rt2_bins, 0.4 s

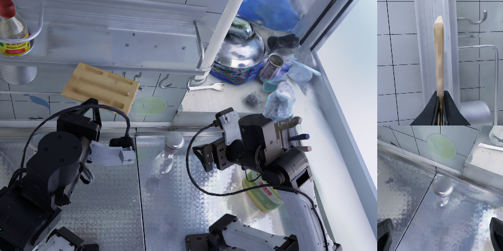R 182 -136 359, 64 30 -71, 43 -90 0, 97. L 159 171 550, 93 -34 -11, -10 5 -99, 5. Camera -228 208 1120, 49 -31 -81, -16 -95 27

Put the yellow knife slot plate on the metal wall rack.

0 128 128 128 128 128 128 0 131 131 132 132 129 139 255
